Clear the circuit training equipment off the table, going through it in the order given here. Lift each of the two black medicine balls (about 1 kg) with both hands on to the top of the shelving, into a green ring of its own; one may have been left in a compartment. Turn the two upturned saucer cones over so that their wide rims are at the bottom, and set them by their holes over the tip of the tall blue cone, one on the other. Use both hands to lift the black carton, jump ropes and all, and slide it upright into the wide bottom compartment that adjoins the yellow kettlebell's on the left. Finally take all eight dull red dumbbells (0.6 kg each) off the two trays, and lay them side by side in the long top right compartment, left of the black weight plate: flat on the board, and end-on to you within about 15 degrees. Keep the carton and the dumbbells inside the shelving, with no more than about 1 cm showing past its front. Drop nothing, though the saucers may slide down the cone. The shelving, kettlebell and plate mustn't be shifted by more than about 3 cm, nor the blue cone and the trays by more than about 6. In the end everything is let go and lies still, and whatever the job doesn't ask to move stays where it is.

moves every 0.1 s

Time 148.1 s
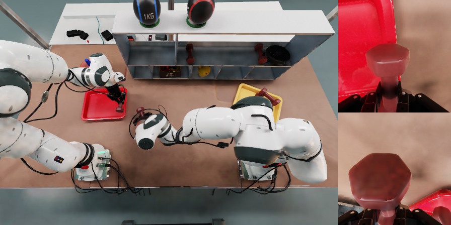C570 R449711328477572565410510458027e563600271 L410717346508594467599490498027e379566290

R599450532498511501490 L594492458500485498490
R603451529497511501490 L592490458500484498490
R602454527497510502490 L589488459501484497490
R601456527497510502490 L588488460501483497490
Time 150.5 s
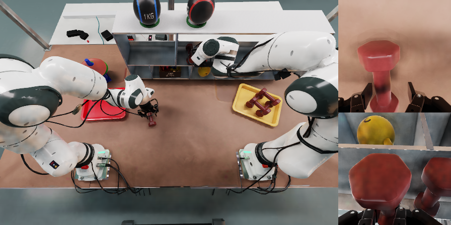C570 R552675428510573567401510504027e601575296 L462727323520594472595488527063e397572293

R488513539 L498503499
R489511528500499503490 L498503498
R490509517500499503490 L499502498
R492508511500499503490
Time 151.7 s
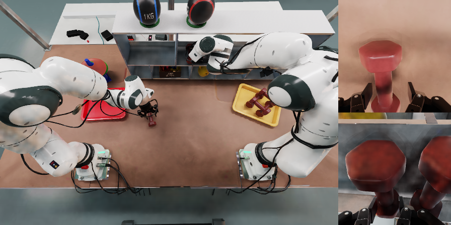C570 R549679437509573568400509504039e597582303 L462727323520594472595488527063e397573293

R500509499
R500509498
R500507498
R500503498
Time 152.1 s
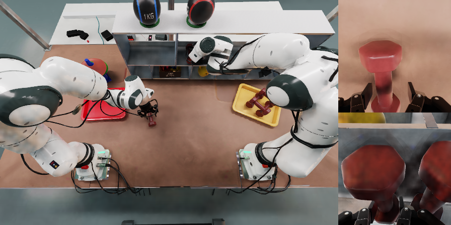C570 R549681437508573567400508503039e597583304 L462727323520594472595488527063e397573293

hold
hold
R501498499
R501498499
R501498499
R501498499
R501498499
R501498499
R501498499
R501498499
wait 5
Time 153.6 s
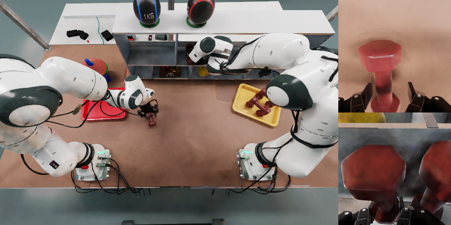C570 R549681437508573567400508503039e597583304 L462727323520594472596488527063e397573293

hold
hold
R500501498
hold
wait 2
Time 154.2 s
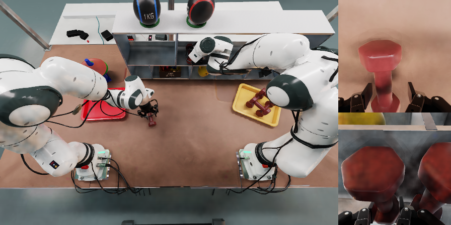C570 R549681436508573567400508503039e597583303 L462727323520594472596488527063e397573293

hold
hold
R503497497500500500517 L498494502
R505493494500500500517 L497487504
R506484486500500500517 L494471508
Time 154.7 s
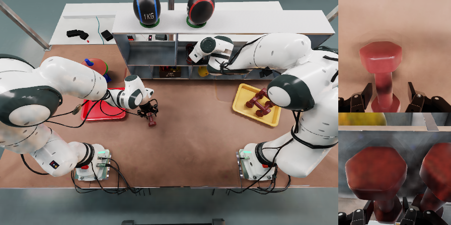C570 R549680436508574567400508503054e597581302 L462727324520594473595488527063e396572292

R507475478500500500505 L491454511
R506468464 L482449520499497501500
R505464453 L472449529499494501500
R505464440 L457464541499489502500
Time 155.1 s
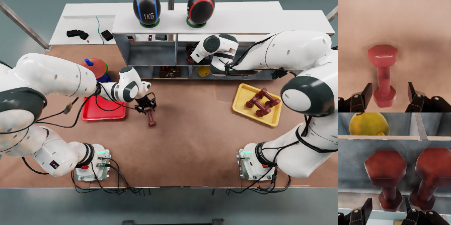C570 R549672427507574567400507503057e602575295 L459715330523594473594486532063e390568288

R505466432 L446479550499485502500
R498473428501500500520 L439492553499483503500
R491480427501500500520 L439498552499482503500
R474492430502498500520 L451499540498487503500
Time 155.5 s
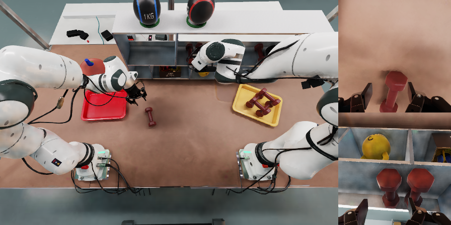C570 R547665406506575566400508501073e610566283 L443712347527594479586486549063e384567288

R458502433502497500507 L465498529498491502500
R446509437503496500500 L481498516498496502500
R440512441503496499500 L492498508
R438512444504496499500 L497498503
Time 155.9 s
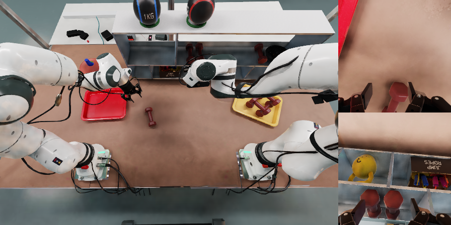C570 R531669384503575566400508495076e611564277 L437711352528594480583486554063e382567289

R436511447504496499500 L497499502
R435514449505496500500 L497499502
R433517451504497500500 L497499503
R431523454505497500500 L498500503
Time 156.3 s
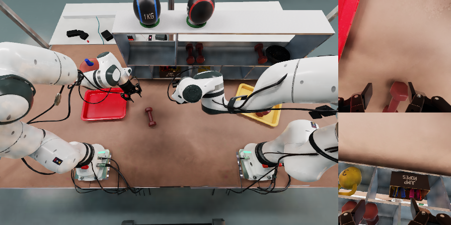C570 R514673363499575566401509488076e606565274 L437711353527594479583488554063e382567289

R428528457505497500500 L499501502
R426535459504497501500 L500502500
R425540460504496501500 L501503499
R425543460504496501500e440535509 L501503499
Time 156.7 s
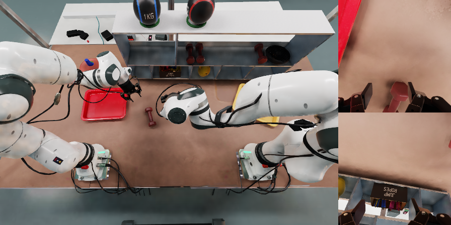C570 R499681347496575566402510483076e597569273 L436710353527594479584488554063e382567289

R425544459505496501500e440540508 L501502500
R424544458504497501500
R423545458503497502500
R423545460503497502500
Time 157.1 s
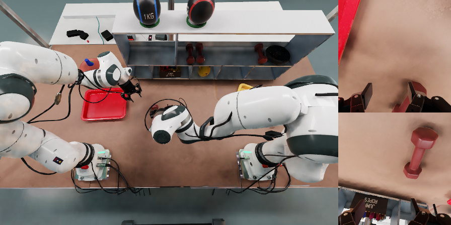C570 R480694329493575566404512476076e581578272 L436711353527594478584489554063e382567290

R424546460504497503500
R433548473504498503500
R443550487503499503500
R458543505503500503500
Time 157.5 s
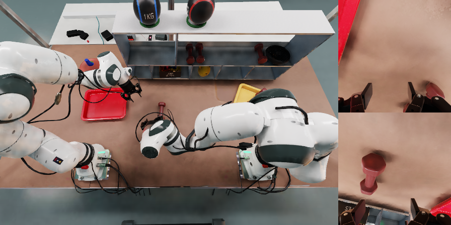C570 R465707317491574566405514472076e569590270 L436711353527594478584489554063e382567290

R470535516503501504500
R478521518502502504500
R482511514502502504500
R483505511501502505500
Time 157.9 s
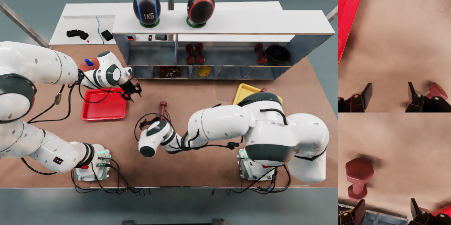C570 R462713320491574567405514472076e565596271 L436711353527594478584489554063e382567290

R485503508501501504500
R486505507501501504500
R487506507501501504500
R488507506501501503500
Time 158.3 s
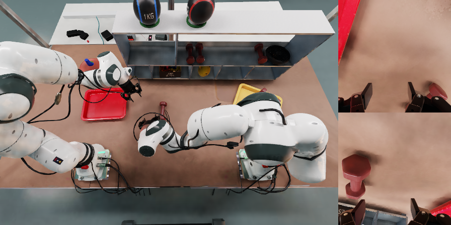C570 R460713321490573568405513473076e564597272 L436711353527594479584489554063e382567290

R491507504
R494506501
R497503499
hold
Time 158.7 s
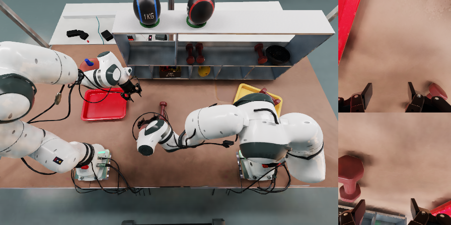C570 R458715322489572568404511473076e563599273 L437711353527594479584489554063e382567290

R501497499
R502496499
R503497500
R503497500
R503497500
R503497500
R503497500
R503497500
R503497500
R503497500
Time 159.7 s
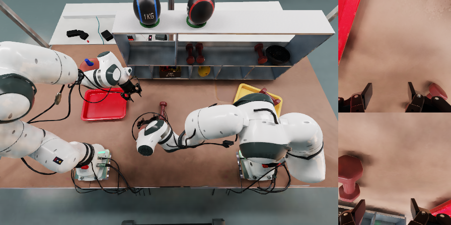C570 R458715322489572568404511473076e563600273 L436711353527594479584489554063e382567290

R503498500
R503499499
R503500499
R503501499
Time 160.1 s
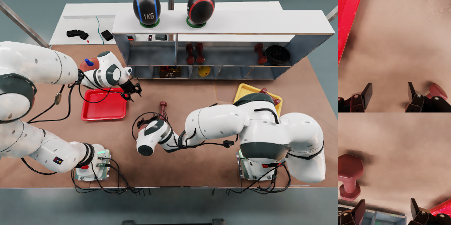C570 R458714322489572568404511473076e563599273 L436711353527594479584489554063e382567290

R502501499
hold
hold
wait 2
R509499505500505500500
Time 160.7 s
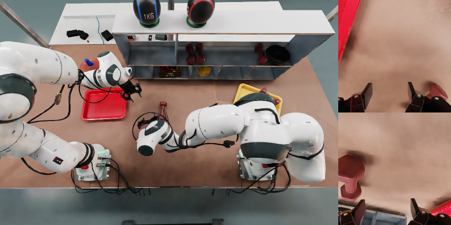C570 R459714322490572568404512473076e563599273 L436711353527594479584489554063e382567290

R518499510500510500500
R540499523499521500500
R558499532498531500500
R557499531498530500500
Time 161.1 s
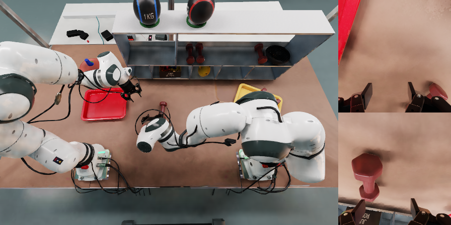C570 R470713328504571570401514492076e564598274 L436711353527594479584489554063e382567290

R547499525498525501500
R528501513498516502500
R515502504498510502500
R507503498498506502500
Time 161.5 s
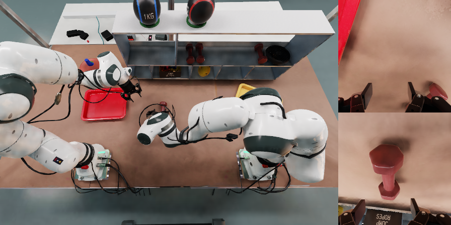C570 R478713334514572568401513506076e566596276 L436711353527594479584489554063e382567290

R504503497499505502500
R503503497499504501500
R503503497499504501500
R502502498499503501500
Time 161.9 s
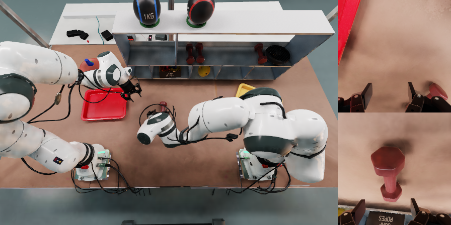C570 R479713333515573567401513509076e566596276 L436711353527594479584489554063e382567290

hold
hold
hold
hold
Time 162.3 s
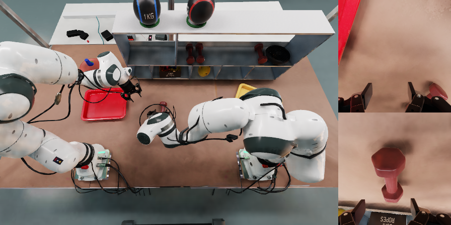C570 R480713333516573567401512510076e565596275 L436711353527594479584489554063e382567290

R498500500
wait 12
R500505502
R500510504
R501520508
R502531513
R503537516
